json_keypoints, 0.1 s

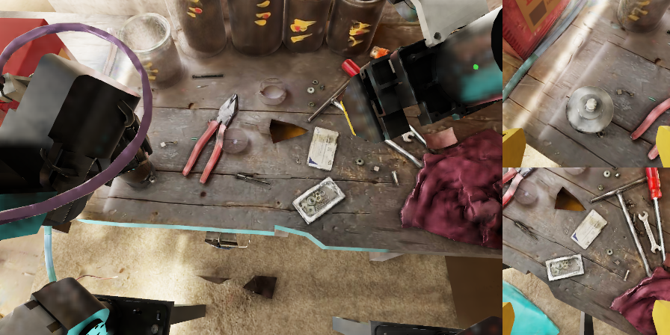R 259 -119 281, 37 20 -91, 48 -88 0, 84. L 228 244 190, 59 35 -73, 50 -86 0, 77. Camera 54 3 547, 39 8 -92, 9 -100 -5
{"right": {"points": [213.8, -143.7, 389.5, 233.6, -73.5, 280.9, 283.4, -165.1, 280.8]}, "left": {"points": [156.6, 202.0, 277.5, 252.3, 201.7, 190.4, 203.4, 285.5, 190.4]}}

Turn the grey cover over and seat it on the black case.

{"right": {"points": [213.8, -143.7, 389.7, 233.7, -73.2, 281.1, 283.6, -165.2, 281.0]}, "left": {"points": [154.9, 202.6, 279.5, 250.8, 202.4, 192.3, 201.2, 286.8, 192.5]}}
